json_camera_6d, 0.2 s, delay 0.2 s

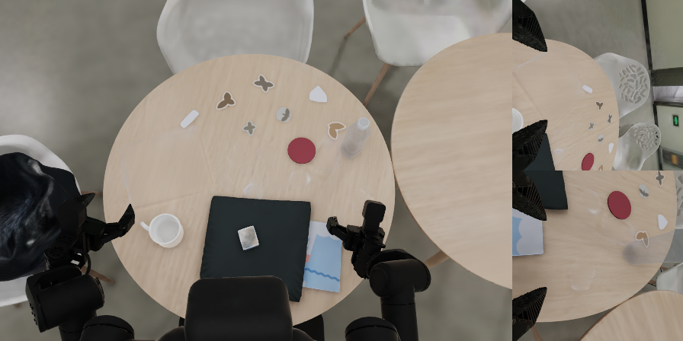R 279 145 1352, 2 -27 96, 98 19 3, 95. L -357 65 1169, 23 -56 79, 96 27 -9, 95. Camera 1427, -1 -32 -95
{"right": {"position": [0.279, 0.145, 1.352], "rotation": [0.192, -0.943, -0.273, 0.981, 0.190, 0.033], "gripper": 0.095}, "left": {"position": [-0.357, 0.065, 1.169], "rotation": [0.166, -0.781, -0.602, 0.958, 0.273, -0.090], "gripper": 0.095}}

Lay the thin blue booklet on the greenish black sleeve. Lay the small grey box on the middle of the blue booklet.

{"right": {"position": [0.261, 0.212, 1.342], "rotation": [0.161, -0.981, -0.111, 0.986, 0.164, -0.025], "gripper": 0.095}, "left": {"position": [-0.357, 0.065, 1.169], "rotation": [0.166, -0.781, -0.602, 0.958, 0.273, -0.090], "gripper": 0.095}}
